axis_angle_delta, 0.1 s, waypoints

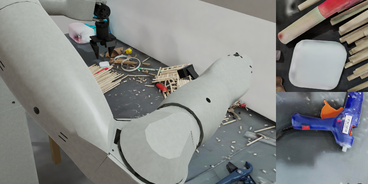R 476 -284 159, -9 57 -82, 99 16 0, 46. L 604 414 53, -1 0 -100, -98 17 1, 60. Camera -136 -877 703, 51 70 -49, 81 -59 0

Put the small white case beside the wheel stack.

right position: -0.2 0.0 -0.3; rotation: 0.00 -0.72 0.70 0.4; gripper: 4.6
left position: 0.1 -0.1 -0.9; rotation: -0.01 -0.01 -1.00 7.6; gripper: 6.0
